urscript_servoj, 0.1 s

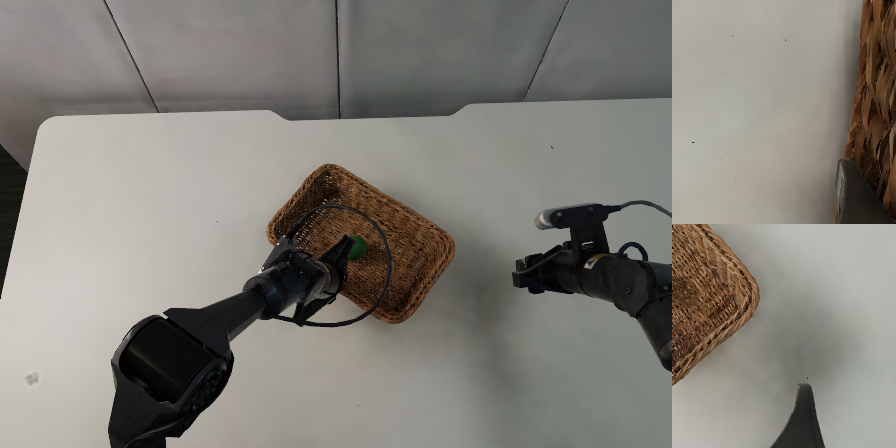R joints 3 74 -48 15 39 -17, 316 -257 208, 47 19 -86, 19 -98 -11, 62. L joints -36 114 -64 3 22 -92, 346 59 61, 28 -21 -94, 75 -56 35, 10. Camera 4 50 1036, 42 0 -91, -2 -100 -1
servoj([0.0451, 1.2983, -0.8395, 0.2664, 0.6728, -0.3042]) # right
rq_move(96) # right
servoj([-0.6262, 1.9890, -1.1108, 0.0547, 0.3810, -1.6043]) # left
rq_move(228) # left

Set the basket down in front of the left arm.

rq_move(95) # right
servoj([-0.6303, 1.9660, -1.1251, 0.0482, 0.3936, -1.6024]) # left
rq_move(255) # left
